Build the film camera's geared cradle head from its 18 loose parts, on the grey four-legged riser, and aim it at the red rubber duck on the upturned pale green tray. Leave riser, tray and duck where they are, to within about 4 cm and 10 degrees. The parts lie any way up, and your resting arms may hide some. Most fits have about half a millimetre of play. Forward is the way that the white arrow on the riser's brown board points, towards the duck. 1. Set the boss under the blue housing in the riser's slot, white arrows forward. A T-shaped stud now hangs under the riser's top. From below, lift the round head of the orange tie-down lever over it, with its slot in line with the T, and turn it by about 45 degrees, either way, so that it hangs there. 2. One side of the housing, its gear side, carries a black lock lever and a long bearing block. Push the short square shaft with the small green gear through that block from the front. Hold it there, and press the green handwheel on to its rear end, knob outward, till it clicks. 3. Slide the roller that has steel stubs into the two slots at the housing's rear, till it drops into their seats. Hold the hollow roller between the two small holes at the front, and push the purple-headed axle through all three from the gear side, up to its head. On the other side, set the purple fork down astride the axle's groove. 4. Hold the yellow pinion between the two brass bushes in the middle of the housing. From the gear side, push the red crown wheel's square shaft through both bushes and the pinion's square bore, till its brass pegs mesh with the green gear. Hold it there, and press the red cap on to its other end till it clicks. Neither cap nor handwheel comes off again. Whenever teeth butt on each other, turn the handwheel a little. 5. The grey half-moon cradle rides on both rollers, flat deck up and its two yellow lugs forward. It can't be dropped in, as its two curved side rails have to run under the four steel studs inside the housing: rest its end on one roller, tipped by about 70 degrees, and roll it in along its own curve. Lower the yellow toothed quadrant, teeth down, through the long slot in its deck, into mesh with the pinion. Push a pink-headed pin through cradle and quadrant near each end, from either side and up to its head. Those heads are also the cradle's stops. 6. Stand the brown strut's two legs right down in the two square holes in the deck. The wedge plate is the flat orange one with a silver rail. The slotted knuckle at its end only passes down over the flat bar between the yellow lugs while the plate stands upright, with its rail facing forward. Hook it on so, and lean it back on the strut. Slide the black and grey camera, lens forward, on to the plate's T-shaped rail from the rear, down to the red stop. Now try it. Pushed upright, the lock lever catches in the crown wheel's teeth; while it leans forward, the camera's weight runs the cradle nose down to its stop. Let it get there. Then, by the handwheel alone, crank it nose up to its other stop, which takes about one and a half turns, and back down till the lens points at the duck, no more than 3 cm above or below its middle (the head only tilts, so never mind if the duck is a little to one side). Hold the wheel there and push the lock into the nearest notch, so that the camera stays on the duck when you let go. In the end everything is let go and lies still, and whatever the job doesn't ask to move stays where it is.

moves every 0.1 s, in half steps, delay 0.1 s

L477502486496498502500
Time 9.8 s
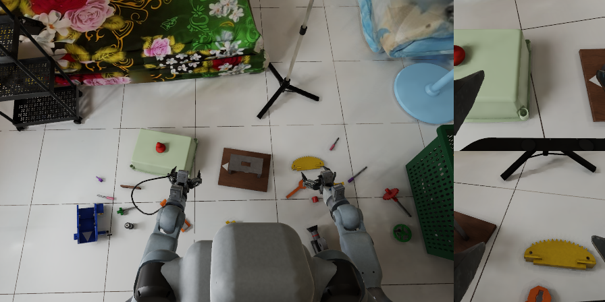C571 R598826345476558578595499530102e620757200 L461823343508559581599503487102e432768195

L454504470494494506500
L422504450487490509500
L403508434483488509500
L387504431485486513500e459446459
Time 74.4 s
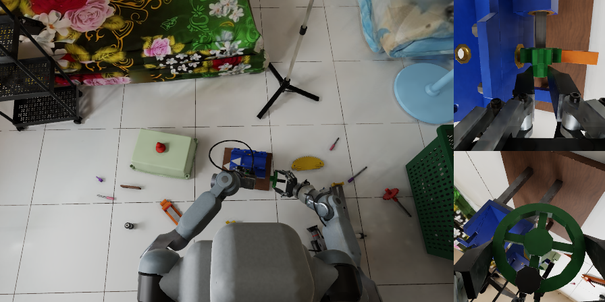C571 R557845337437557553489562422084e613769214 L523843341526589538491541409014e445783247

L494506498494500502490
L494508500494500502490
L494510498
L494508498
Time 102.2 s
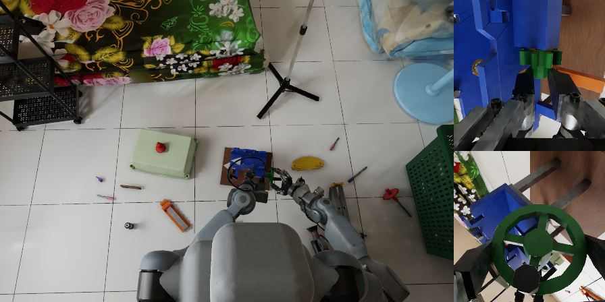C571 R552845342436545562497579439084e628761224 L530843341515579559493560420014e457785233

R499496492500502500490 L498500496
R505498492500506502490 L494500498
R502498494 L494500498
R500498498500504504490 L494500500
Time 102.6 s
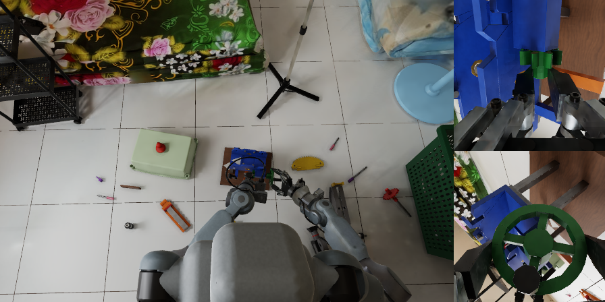C571 R553844341438546564496579439084e628760223 L530843341517580558492560420014e456785233

R498498498501504510490 L494500500
R496498498501498510490 L494500500
R496500500501492508490 L496500500
R498500500500490500490 L496500500
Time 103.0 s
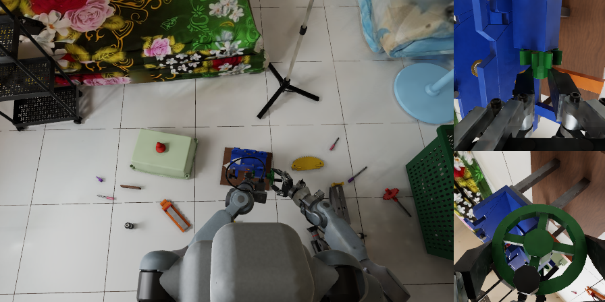C571 R553844340436543564492579440084e628760223 L530843341517579558492560420014e455785233

R498498500500490494490e518486521
R498498500500498496490e515488513
R496498500500506498490 L500500500
R496498498
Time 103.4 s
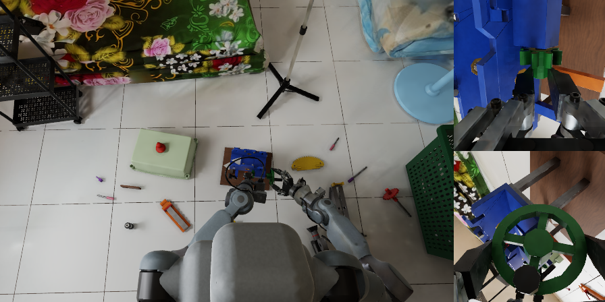C571 R553844341436544563495580440084e630759226 L529843341516579558492560420014e455785233

R496498498
R496498498
R496498500
R496498500
R496498500
R496498500
R496498500
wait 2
R494500500500496504490 L506500498
R492500501499494508490 L508500499
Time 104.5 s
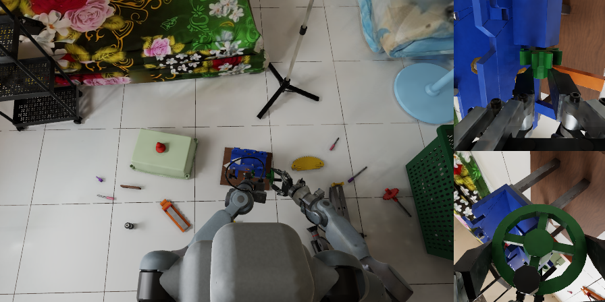C571 R553844341436544563495580440084e630759225 L529843341516579558492560420014e455785233

R492500501500494502490 L510500497
R492498501499496492490 L512500497
R492498501499502488490 L512500497
R490498499501508492490 L514500497
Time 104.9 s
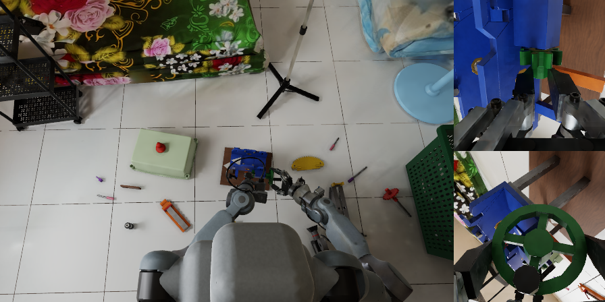C571 R552844341436546562498579439084e630759226 L530843341516579559492560421014e456785233

R486498497500510502490 L516500495
R484498497501510508490e491506489 L518500495
R488498497501502512490 L514500495
R484500497501494514490 L514500495
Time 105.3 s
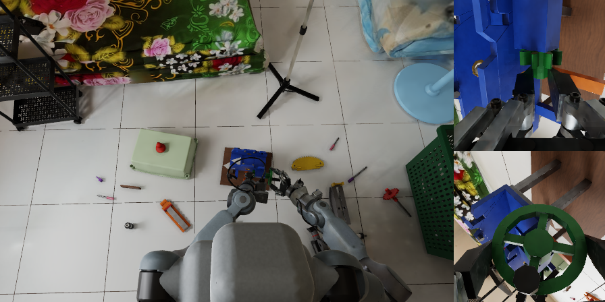C571 R551844341440545566493579440084e629760224 L530843341515579559493560421014e457785233

R484500499501488508490 L514500495
R482500501500486502490 L514500495
R500500500500500500490 L500500500500500500490
R500500500500500500490
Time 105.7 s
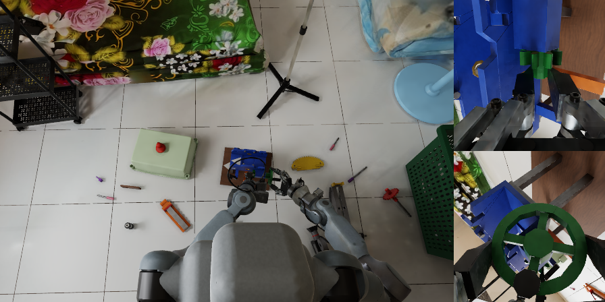C571 R551844341435542563493580440084e629760226 L531843341515579559493560421014e457785233

R506500494
R508500495
R508500497
R510502497
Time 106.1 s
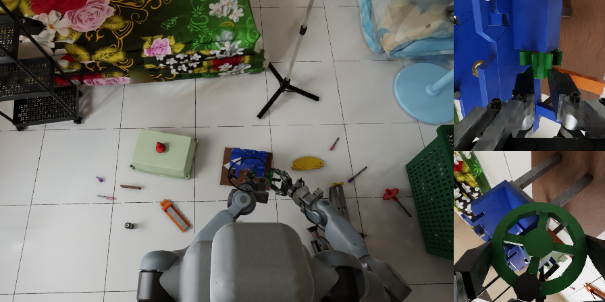C571 R551844341435542563493580440084e629760226 L531843341515579559493560421014e457785233

R512502497500496498490 L498500500
R514502499498494498490 L496500500
R514502499498500496490 L494500502
R514502499500506494490 L494500502
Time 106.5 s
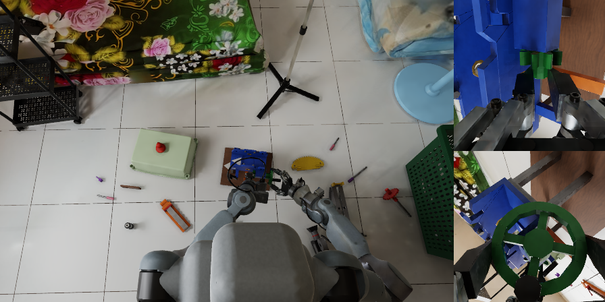C571 R551844340433542561494579439084e630759227 L531843341516579559492560421014e457785233

R514502499500508498490e510490499 L494500502
R514504501500508502490e508492501 L494500502
R512504501500502504490 L494500504
R512504503502498504490 L494500504
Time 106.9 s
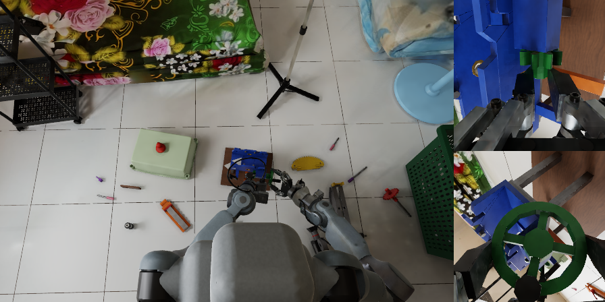C571 R552844340435541564491579440084e631758226 L531843340516579559492560421014e456785233

R512504503502496502490 L494500504
R512504503500494498490 L494500504
R510504503498498494490 L494500504
R510504503499504492490 L494500504
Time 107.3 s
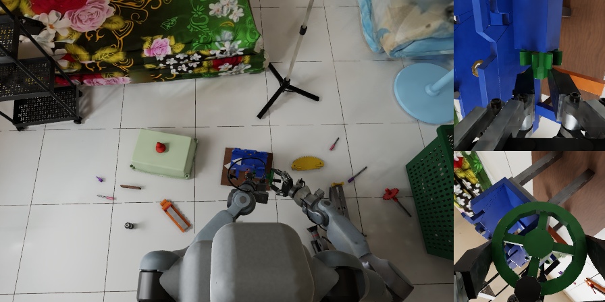C571 R552844340433540562492579440084e631759227 L531843340516579559492560421014e456785233

R510504503500504496490 L494500504
R512504503e508492507 L496500504
R512504503e508492507 L496500504
R512504503 L496500504
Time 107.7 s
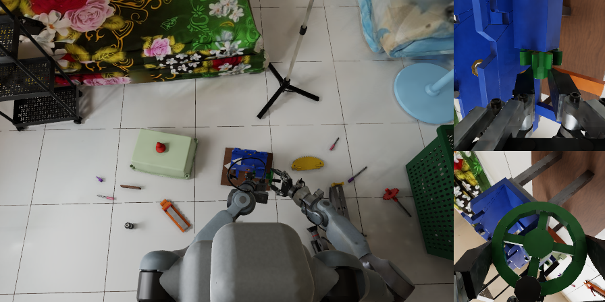C571 R551844340434541563492580440084e631758228 L531843340516579559492560421014e456785233

R512504503 L496500504
R512504503 L496500504
R512504503 L496500504
R512504503 L496500502
R512504503 L496500502
R512504503 L496500504
R512504503 L496500502
R512504503 L496500502e506500494
R512504503 L496500504
R512504503 L496500502
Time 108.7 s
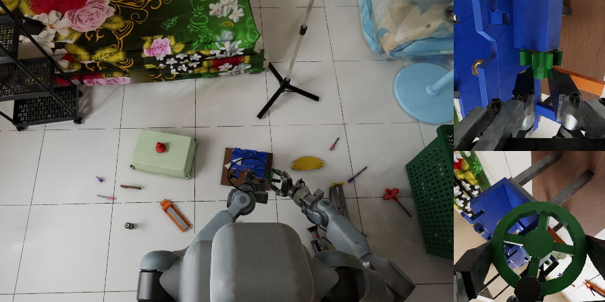C571 R551844340434541563492580440084e631758228 L531843340516579559492560421014e457785233

R512504503
R512504503 L498500502
R510502501 L500500502
R508500497500500500490 L502500500500500500490
R506502496500500500515 L500500500500502500514
R506502496500500500515 L500500500500500500510
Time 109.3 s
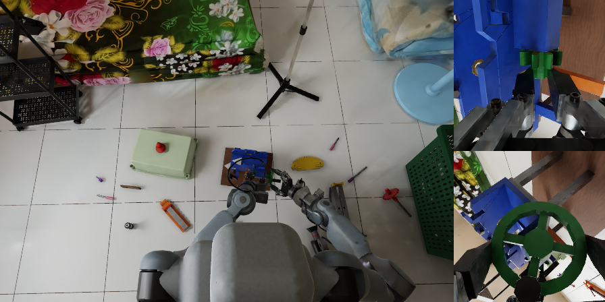C571 R551844340434541563492580440084e632758228 L531843340516579559492560421015e457785232

R506502500500500498512 L504500498500500500508
R506504500 L515500491
R506504500 L517500491
R504504500 L517500491
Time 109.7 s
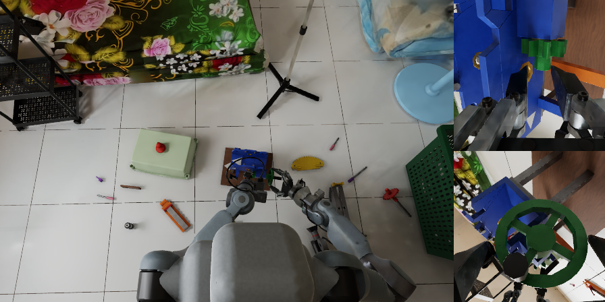C571 R552844340433541563492580440097e632757228 L529843342514579560492561421023e457785232

R504504500 L517500491
R504504500 L517500491
R504504500 L515500491
R504504500 L508502495
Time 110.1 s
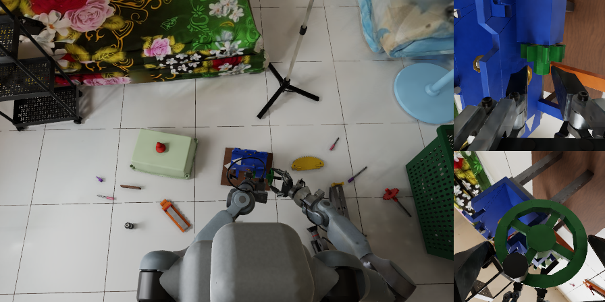C571 R552844340433541563492580440097e632757228 L530843341515579559492561421023e457785232

R504502500 L504502496
R504502500 L504500496
L504500498
L504500498
L504500498
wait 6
